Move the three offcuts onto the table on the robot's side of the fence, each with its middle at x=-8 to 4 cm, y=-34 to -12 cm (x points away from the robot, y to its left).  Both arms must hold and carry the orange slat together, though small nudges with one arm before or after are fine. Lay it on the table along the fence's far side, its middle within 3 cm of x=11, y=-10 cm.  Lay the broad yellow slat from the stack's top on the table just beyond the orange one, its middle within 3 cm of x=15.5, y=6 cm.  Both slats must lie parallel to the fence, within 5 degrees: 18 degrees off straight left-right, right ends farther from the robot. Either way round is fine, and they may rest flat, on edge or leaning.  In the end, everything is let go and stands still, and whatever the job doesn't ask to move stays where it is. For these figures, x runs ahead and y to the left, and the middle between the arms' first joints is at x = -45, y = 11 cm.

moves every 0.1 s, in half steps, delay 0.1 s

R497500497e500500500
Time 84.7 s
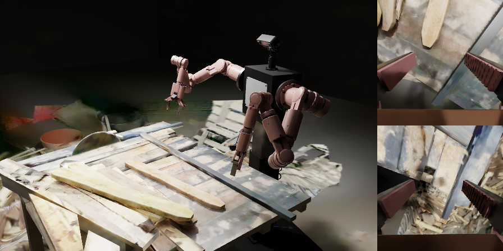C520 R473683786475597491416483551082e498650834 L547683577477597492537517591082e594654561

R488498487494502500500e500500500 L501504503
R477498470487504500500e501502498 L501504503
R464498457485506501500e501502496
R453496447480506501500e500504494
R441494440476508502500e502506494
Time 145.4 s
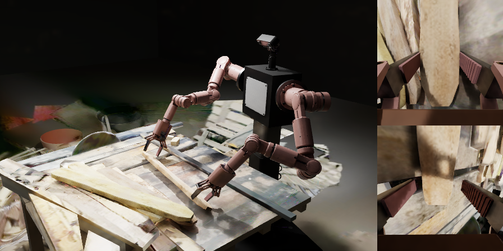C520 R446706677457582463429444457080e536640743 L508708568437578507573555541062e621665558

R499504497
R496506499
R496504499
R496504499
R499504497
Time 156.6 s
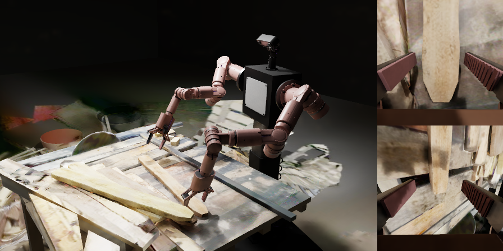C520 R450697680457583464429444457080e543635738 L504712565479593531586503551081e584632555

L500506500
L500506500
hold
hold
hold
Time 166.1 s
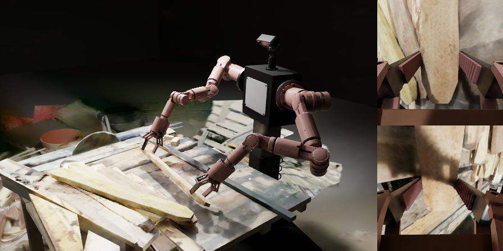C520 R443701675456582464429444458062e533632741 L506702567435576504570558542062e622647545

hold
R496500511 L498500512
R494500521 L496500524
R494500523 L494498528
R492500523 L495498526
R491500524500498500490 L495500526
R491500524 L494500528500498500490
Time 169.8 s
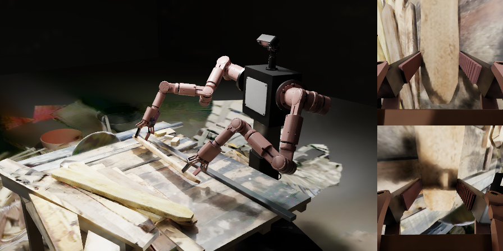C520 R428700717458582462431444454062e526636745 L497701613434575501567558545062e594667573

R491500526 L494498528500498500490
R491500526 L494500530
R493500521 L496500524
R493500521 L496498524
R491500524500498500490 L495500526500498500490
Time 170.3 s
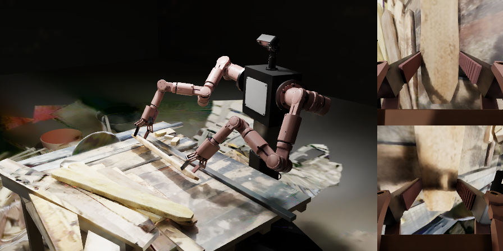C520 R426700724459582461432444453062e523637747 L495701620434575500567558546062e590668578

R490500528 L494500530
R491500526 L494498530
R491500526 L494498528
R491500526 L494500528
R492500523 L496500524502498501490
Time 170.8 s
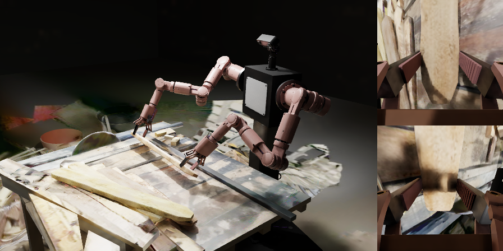C520 R423700730459582461432444453062e519638750 L494701627434575499567558546062e586668584

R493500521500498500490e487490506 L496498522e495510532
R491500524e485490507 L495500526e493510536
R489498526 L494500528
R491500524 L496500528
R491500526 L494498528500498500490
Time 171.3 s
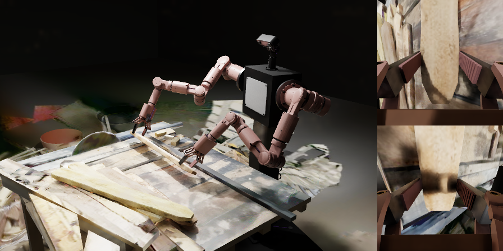C520 R421701736460583461432444452062e516637752 L492701634434575499566558547062e584670592

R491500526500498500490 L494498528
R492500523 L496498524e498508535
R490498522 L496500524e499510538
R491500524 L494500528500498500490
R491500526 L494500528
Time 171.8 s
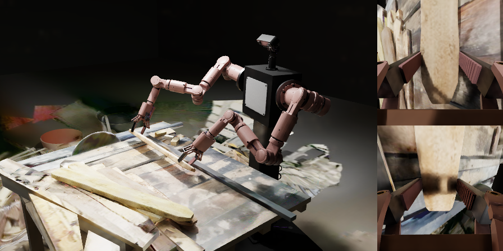C520 R419701742460582460433444452062e512637755 L491701641434575498566559548062e583671600

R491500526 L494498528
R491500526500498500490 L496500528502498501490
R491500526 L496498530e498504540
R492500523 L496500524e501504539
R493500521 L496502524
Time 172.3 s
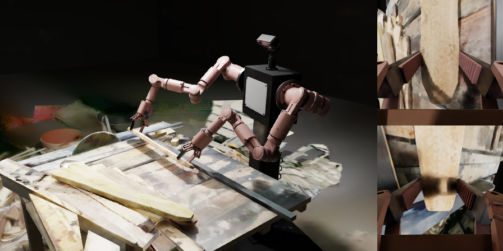C520 R417700749460582460433444451062e508637759 L490701648434575498565559548062e581671607

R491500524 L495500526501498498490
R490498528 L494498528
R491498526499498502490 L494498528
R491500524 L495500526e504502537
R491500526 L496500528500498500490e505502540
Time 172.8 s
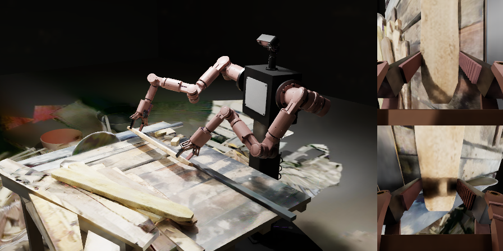C520 R415701755461582459433444451062e505637763 L488701654434575497565559548062e579669614

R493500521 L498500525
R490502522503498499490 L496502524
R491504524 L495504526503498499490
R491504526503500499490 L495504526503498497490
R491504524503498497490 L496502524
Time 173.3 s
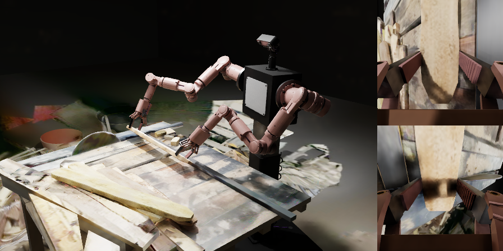C520 R413702761462583459433445450062e501636767 L487702661435576497565558549062e579669621

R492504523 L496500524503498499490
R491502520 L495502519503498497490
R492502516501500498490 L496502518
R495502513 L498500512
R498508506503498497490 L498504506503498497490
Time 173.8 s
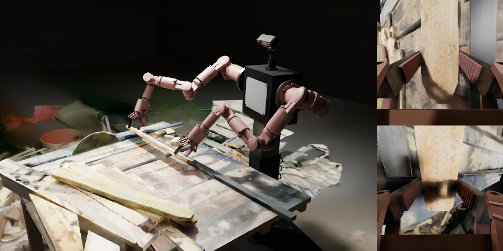C520 R411703766464584460432447449062e498635771 L486702666437577498566556550062e578666625

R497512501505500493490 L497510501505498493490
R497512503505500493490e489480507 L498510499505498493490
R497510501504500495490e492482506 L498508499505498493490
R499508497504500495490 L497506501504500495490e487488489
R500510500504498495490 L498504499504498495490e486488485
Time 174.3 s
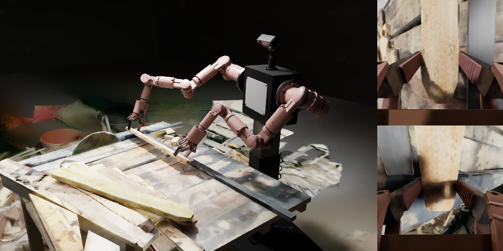C520 R411706767469588463430453447062e495632773 L486704667441581500569550552062e576665626

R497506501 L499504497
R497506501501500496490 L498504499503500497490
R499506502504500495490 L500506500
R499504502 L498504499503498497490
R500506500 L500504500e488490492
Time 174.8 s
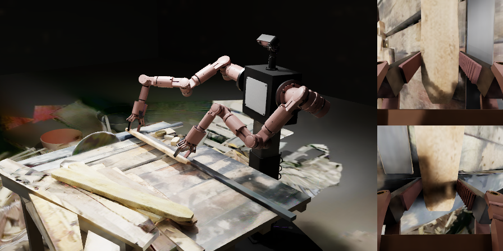C520 R410707767472590465428457446062e494630776 L486706667444583502570546554062e574663624

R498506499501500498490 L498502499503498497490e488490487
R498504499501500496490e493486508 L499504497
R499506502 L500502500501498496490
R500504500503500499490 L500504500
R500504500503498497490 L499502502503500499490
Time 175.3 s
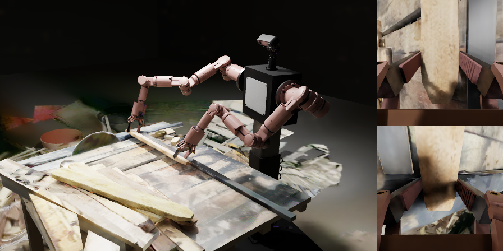C520 R410709767474591466427459445062e492629777 L485707667446584503572544554062e573661622

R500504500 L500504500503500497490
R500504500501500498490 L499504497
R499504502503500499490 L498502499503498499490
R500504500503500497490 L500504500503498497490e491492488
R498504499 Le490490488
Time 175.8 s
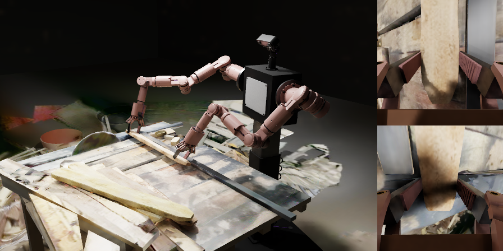C520 R410710767476592468426462445062e492627779 L485708667448585505573541555062e572661622

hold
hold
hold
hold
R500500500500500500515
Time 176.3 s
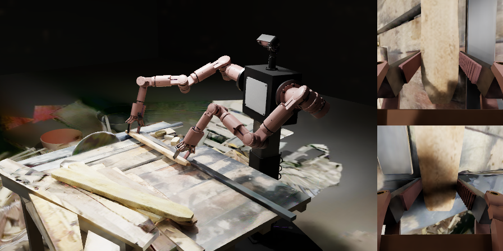C520 R410710766477592468426462444062e491626780 L485708667448586505573541555062e571660621

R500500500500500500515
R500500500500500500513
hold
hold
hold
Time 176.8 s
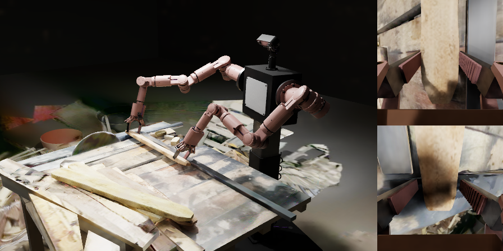C520 R410710767477592468426462444075e491626779 L485708667448586505573541555062e571660621

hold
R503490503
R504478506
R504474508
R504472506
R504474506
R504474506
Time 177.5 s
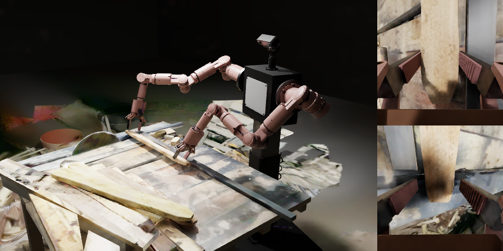C520 R411705769477592469426463444075e491625778 L485708667448586505573541555062e571660621

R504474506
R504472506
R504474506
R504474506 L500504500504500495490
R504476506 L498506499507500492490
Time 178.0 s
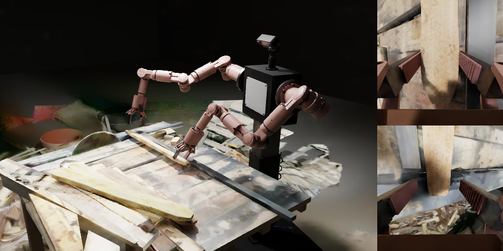C520 R412698771477592469426463444075e492623777 L485708667449586505573540556062e571660621

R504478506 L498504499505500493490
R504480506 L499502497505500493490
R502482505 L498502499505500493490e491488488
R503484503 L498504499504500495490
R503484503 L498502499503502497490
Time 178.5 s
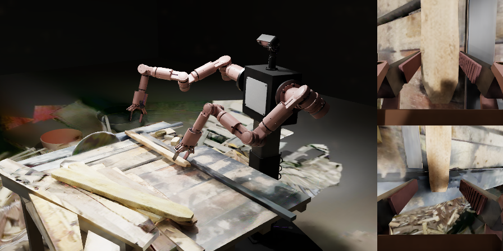C520 R413692772477592469426463444075e492621776 L485709667455589510575531558062e569657620

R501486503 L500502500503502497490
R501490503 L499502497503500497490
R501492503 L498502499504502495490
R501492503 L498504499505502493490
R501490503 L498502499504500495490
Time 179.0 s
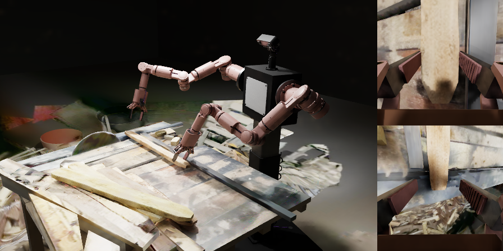C520 R414689773477592469426463444075e492620776 L485710667459590513576526559062e568656619

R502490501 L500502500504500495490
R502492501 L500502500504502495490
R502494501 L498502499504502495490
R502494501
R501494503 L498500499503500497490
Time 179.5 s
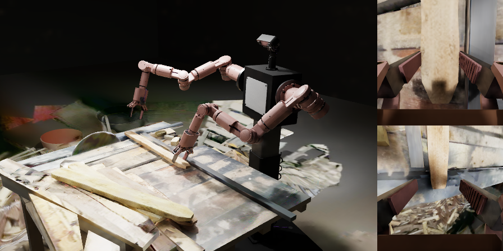C520 R414687773477592469426463444075e492619775 L485711667463591517577520560062e567654618

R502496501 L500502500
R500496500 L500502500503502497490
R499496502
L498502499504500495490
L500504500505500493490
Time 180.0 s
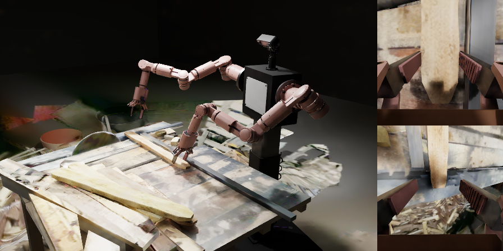C520 R414686774477592469426462444075e492618775 L485712666466592520578515561062e566652618

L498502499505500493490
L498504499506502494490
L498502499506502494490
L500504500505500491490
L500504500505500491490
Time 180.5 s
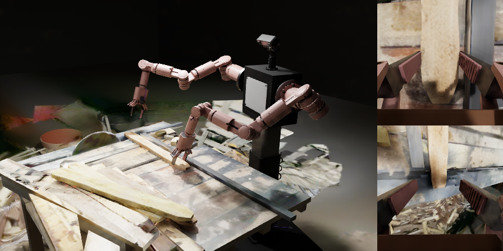C520 R414686774477592469426462444075e492618775 L485713666473593525579507562062e564649618

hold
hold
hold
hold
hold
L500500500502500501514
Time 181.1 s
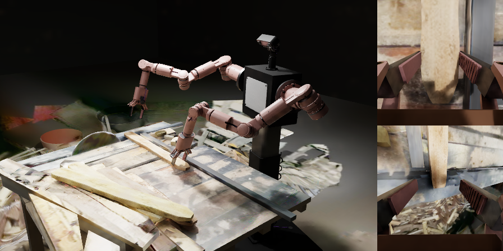C520 R414686774477592469426462444075e492618775 L484713666475593526579503562062e563647618

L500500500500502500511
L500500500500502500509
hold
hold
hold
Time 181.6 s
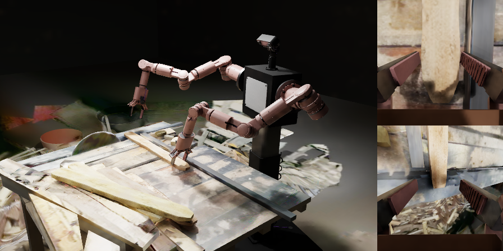C520 R414686774477592469426462444075e492618775 L484713666475593527579503562071e563646618

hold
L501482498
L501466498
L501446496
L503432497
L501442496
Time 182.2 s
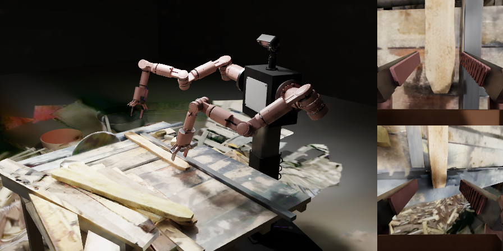C520 R414686774477592469426462444075e492618775 L485705666476593527579503561071e562644617

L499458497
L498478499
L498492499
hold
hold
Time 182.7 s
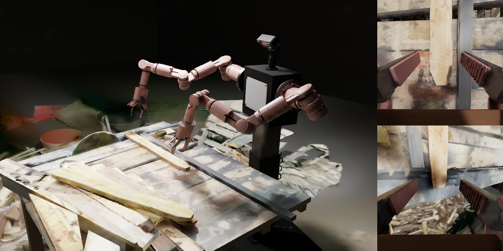C520 R414686774477592469426462444075e492618775 L485697666475593527579503561071e561641616

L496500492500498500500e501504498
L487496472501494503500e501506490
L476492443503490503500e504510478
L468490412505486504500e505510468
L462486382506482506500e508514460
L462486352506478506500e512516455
